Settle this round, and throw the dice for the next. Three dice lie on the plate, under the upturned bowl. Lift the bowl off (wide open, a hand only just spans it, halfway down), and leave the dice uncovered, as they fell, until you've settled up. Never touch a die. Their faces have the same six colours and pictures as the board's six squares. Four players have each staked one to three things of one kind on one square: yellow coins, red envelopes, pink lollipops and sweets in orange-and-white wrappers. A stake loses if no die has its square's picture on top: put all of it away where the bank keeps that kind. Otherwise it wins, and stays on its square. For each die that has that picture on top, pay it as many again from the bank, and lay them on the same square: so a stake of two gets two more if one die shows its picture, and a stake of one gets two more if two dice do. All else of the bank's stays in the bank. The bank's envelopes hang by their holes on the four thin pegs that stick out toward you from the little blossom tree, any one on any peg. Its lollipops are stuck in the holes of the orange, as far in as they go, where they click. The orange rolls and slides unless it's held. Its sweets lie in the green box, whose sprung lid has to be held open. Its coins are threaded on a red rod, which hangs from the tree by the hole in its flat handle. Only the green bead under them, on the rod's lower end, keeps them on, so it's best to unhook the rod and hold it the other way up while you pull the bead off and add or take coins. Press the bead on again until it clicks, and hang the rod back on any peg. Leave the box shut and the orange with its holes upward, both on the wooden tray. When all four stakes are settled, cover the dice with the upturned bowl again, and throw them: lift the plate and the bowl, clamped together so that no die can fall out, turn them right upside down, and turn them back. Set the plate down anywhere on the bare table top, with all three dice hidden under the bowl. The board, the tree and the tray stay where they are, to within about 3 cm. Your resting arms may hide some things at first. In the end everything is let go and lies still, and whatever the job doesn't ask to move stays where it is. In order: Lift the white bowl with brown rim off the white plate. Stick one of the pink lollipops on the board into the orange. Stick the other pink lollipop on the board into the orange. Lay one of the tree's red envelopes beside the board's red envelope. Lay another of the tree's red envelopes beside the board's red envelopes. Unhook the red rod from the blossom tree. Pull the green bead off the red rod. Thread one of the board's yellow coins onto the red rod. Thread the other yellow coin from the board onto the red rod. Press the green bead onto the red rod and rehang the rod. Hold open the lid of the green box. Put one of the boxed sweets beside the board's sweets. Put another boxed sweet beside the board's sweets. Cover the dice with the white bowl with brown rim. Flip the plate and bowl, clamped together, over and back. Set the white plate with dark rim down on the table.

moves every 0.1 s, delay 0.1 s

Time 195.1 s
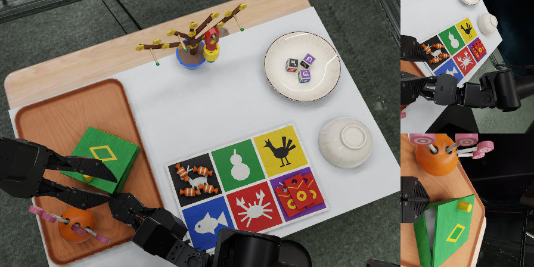C575 R454712271425547547553501585000e583656219 L462669271570571489472513405025e378597212

R504503495
R505500495
R506500494
R505499495
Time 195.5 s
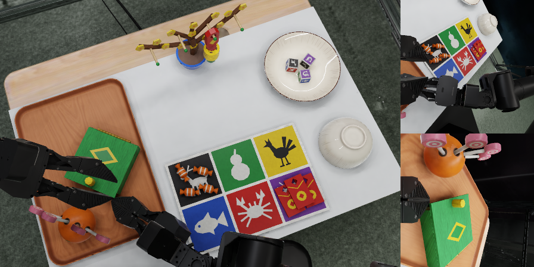C575 R456714269425547547553501585000e584656218 L462669271570571489472513405025e378597212

R506498495
R506498495
R504499496
R502499497
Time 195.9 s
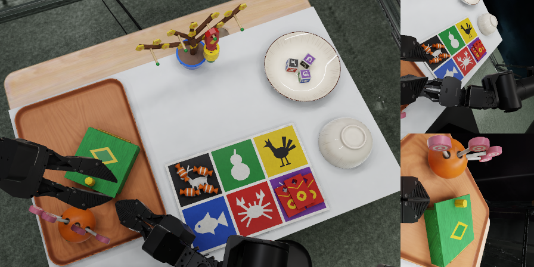C575 R458714267425547547553501585000e586655217 L462669271570571489472513405025e378597212

hold
hold
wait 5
R505494499
R511488499
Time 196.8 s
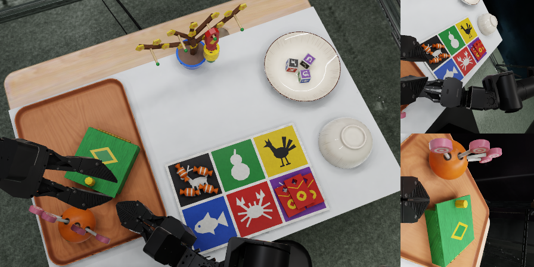C575 R459713267425547547553500585000e588655217 L462669271570571489472513405025e378597212

R525483500499499498500
R536479502499499496500
R538485507499497494540
R535492510498496493540
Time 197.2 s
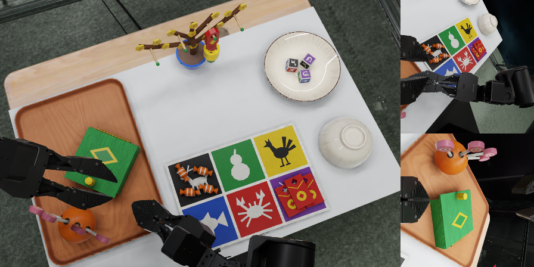C575 R471706267427552544551498586007e599651218 L462669271570571489472513405025e378597212

R535495513498496492540
R534496512498496492540
R535498513498495492540
R535499514498495492540
